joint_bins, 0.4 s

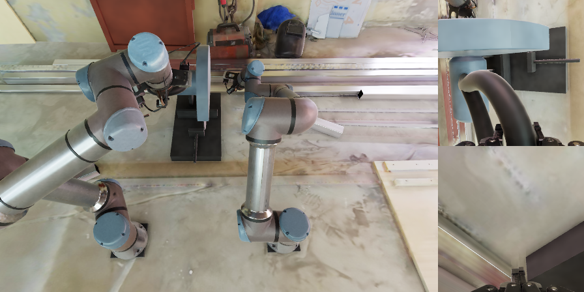R joints 87 -52 87 -147 -69 -43, 784 -147 97, 39 34 -86, -70 72 -4, 0. L joints 23 -110 86 -74 -62 -151, 376 116 507, 48 9 -87, -88 7 -47, 32. Camera -191 -41 1084, 52 -2 -85, -3 -100 1

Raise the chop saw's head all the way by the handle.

128 128 128 128 128 128 0 134 132 122 128 124 134 0
